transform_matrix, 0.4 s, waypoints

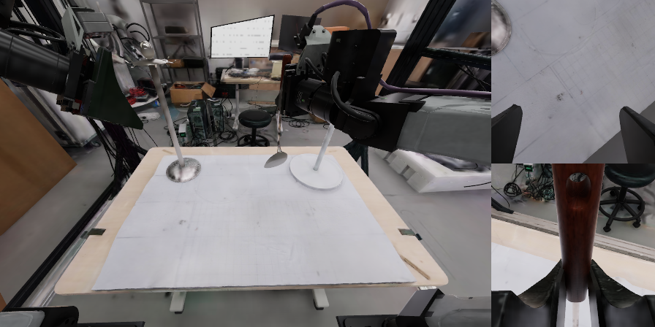R 429 -107 319, 95 31 -8, 32 -95 3, 16. L 300 220 326, 52 -58 -63, -58 -78 24, 75. Camera -1 -2 477, 75 -2 -66, -2 -100 1
right matrix: 0.069 0.317 0.946 0.429 0.050 -0.948 0.314 -0.107 0.996 0.025 -0.081 0.319; gripper: 0.016
left matrix: 0.623 -0.582 0.522 0.300 -0.242 -0.778 -0.580 0.220 0.744 0.235 -0.626 0.326; gripper: 0.075

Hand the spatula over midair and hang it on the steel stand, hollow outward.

right matrix: 0.017 0.678 0.735 0.386 0.016 -0.735 0.678 -0.063 1.000 0.000 -0.024 0.337; gripper: 0.000
left matrix: 0.410 -0.799 0.440 0.298 -0.248 -0.562 -0.789 0.167 0.878 0.215 -0.429 0.355; gripper: 0.074
